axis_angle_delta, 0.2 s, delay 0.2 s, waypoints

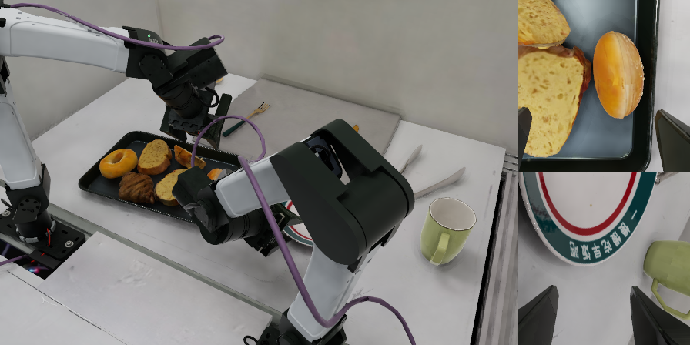R 199 -164 88, 82 -16 -55, 48 -33 81, 43. L 288 86 150, 59 4 -81, 11 -99 3, 73. Camera -313 -374 709, 66 35 -66, 47 -88 0

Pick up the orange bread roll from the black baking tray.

right position: -0.6 -0.1 -0.4; rotation: -0.78 -0.18 0.60 9.5; gripper: 3.5
left position: 0.9 -1.3 -1.4; rotation: 0.32 0.14 0.93 4.4; gripper: 7.2
